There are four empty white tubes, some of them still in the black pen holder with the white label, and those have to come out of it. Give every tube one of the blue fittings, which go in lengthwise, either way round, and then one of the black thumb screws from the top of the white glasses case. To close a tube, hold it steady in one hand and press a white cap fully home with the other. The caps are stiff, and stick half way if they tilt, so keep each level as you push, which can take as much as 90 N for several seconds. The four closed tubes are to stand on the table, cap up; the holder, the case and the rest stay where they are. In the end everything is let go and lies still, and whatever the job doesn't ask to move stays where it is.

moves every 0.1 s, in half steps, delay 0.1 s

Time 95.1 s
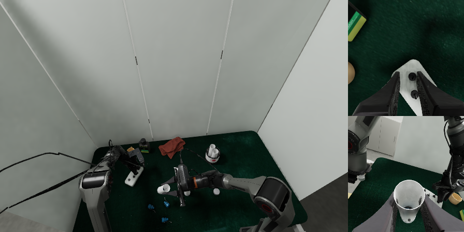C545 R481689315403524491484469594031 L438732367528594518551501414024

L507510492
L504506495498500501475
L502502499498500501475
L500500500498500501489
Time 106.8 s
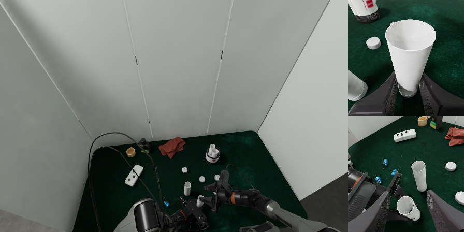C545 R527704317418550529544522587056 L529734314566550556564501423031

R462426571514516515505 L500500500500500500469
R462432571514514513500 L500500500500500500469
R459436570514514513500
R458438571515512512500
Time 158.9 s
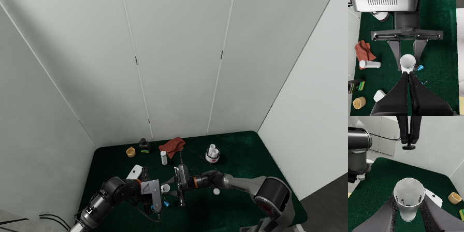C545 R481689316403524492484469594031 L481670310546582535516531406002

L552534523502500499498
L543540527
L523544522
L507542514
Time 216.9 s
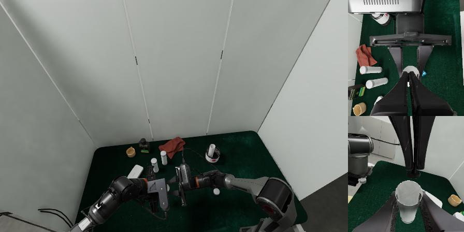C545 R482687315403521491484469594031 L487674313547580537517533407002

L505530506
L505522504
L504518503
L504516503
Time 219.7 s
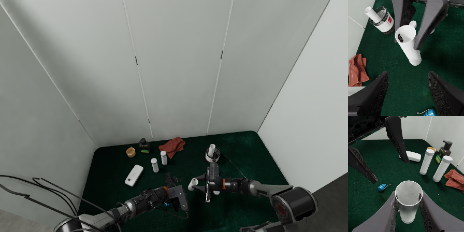C545 R519703328409536523520488597031 L507703323555567550531539413060

R553528507489520492490 L551538512498504479500
R562530511487524491490 L556544512494506474500
R561530509487524493490 L553544511492504475500
R565540509487526491490 L551544512488504472500
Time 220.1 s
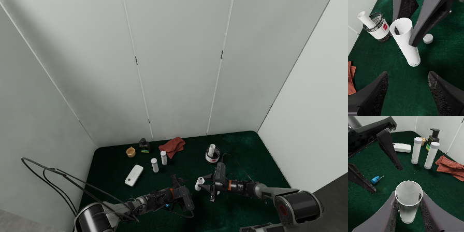C545 R527706331414540532532493595031 L515711325563561548534533412060

R567548508486528494490 L550542515487504471500
R556544505487522493490 L543532514489504474500
R538552499490514494490 L542522512489504474500
R521554498494508496490 L538516512490504476500
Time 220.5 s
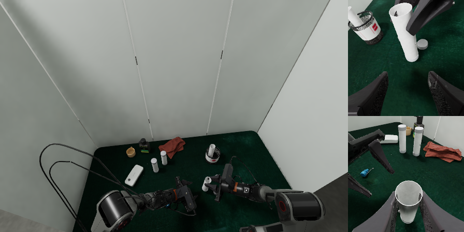C545 R537713333421545541546499589031 L522721326572555541536520409060

R515554495496506497490 L535514511490502476500
R511542495 L530512511492502479500
R506526495 L522502509495502487500
R504514494 L518500509496502488500
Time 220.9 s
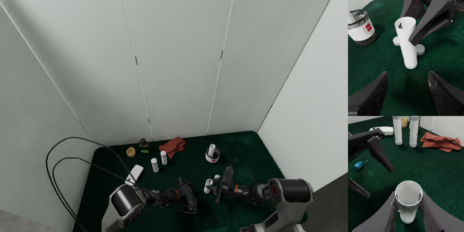C545 R539719334422546543548499588031 L526724327577551538537511408060

R501506493 L517502507496502488500
R500506491 L517504507495502487500
R500506491 L517506507494502488500
R500506491 L517504507494504488500
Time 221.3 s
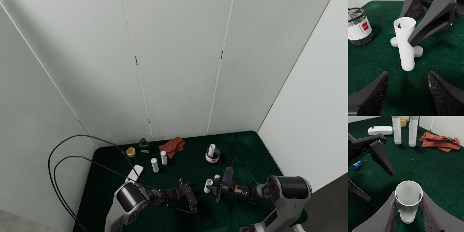C545 R539720334422546543548499588031 L527726327580548535537506407061

R500504491 L517504507495504487500
R501502493 L517502507496502488500
R500504496 L513496507498502492500
L508492507
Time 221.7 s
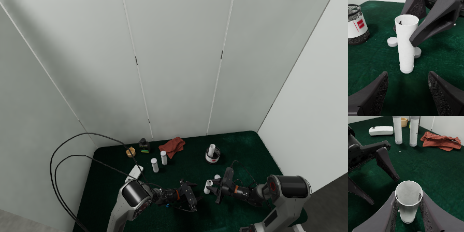C545 R539720333422546543548499588031 L529729327583546532536500407061

L508490507
L507492505
L507492505
L505492504
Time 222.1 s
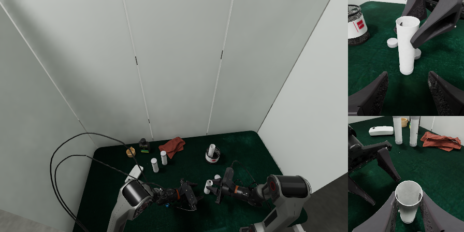C545 R539720333422546543548499588031 L529728327583545532536499407061

L502496504
hold
hold
hold
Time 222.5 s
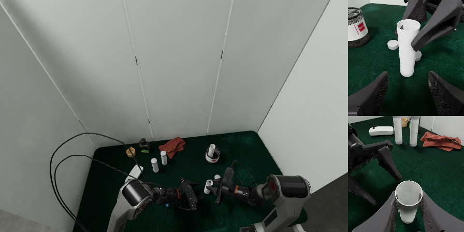C545 R539720333422546543548499588031 L530728328584544532536500407061

hold
R502502499499500498526 L520508508
R502502499499500498526 L539514516
R502500499499500498522 L552522518
R501496502500500500505 L554526517
R519474493500502504500 L547528512
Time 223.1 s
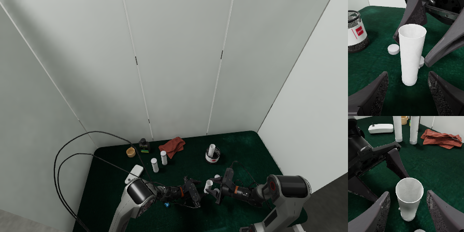C545 R540721332423547543548500588056 L537730332585542532535500406061

R537452484 L539526511
R530458485 L523518506
R517460485495508503500 L517516503
R509458491490522503500 L514514502
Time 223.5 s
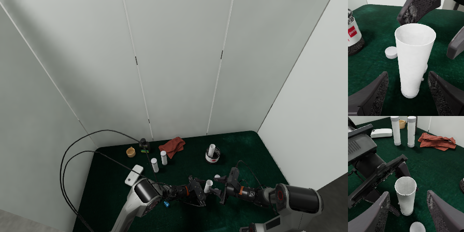C545 R544716331423546544550501587056 L542732333584543532535500406061

R501454506484536508500 L512510501
R490458516481542512500 L506508499
R492466533481546512500 L503506496
R498472544481550512500 L501506497
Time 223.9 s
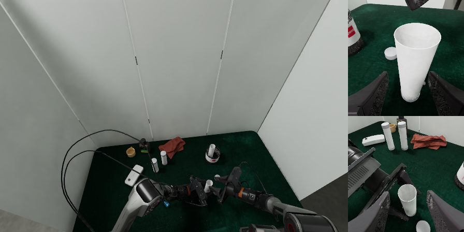C545 R543710331429548553564510577056 L543733334584543532536500407061

R508482556480552506505 L501506497
R513486565480552501505 L501506497
R516492566480550497500 L500504500501498502460
R516496562478546496500 L500500500500498500460
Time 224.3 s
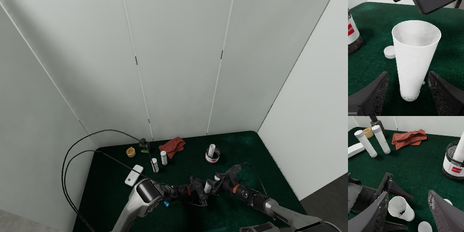C545 R544709339445554563582518555060 L543734334584544532536500407054

R516506553474542493500 L500500500502500499460
R515514542469538491500 L499500498503500501469
R516522532464534491500 L499500498503502501469
R517526525462532492500 L499500498500500500469
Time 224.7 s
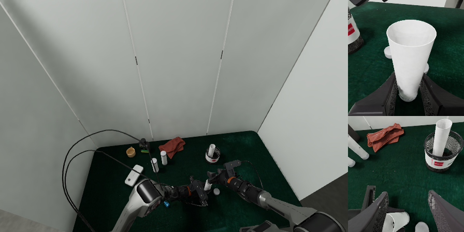C545 R547711347464567565593522530060 L543734334583544533537500407031

R516526519465530493500
R516526514465528493500
R515524512466528495500
R515524512466526495500
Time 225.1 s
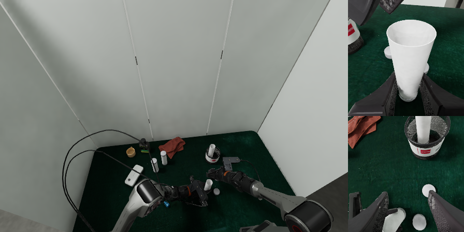C545 R551717349479583552598521507060 L543734334583544533537500407031

R515524512466526495500
R517524512466526495500
R519522511466526495500
R518522509464528496500
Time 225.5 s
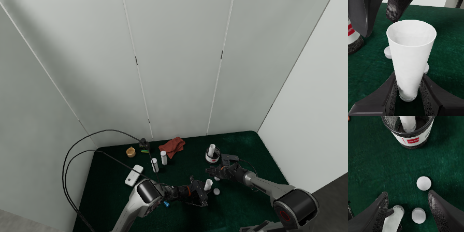C545 R553723350489592536598517489060 L543734334583544533537500407031

R518522509464530496500
R519522506464530496500
R513514504478520496500
R512512505480518497500
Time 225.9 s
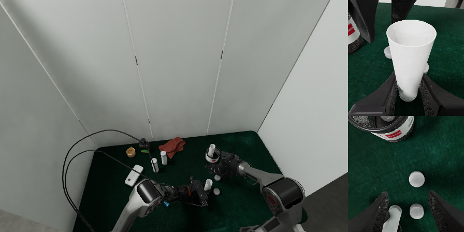C545 R556727350495598521596510474060 L543734334583544533537500407031

R511510508480518497500
R511510508480520497500
R507504505486514498500
R506504504487514500500
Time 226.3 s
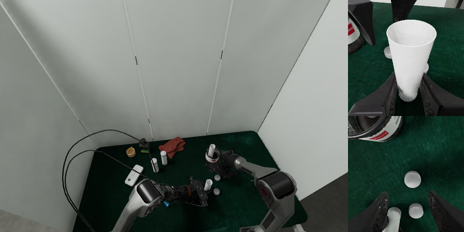C545 R557729351499599510594505465060 L543734334584544533537500407031

R507506505486514498500
R510508506483518497500
R510508506483516497500
R507502505490512498500
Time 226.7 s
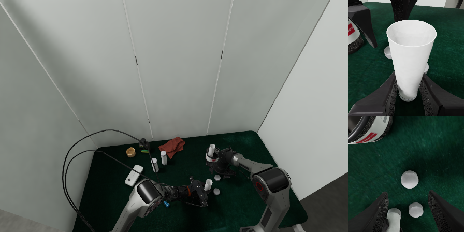C545 R558732351500600502591500458060 L543734334584544533537500407031

R505496504496506500500
R502494504
R501494506
R501494506
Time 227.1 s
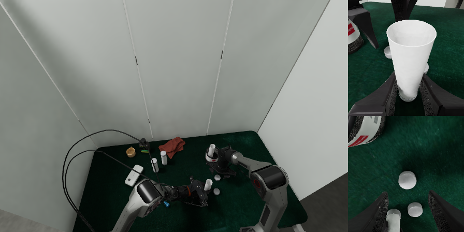C545 R559732351501600498590498456060 L543734334584544533537500407031

R501494506
R500494504
R499496503
hold
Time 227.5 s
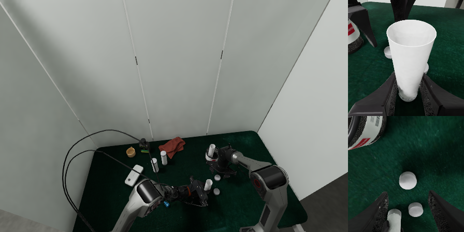C545 R559732351501600498589499455060 L543734334584544533537500407031

hold
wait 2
R503526501
R505550502500502500500
R504562503
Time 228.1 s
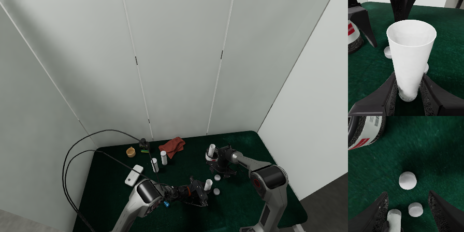C545 R559733351501600497589498455060 L543734334584544533537500407031

R503564501
R500550500
R500540500
R500524500
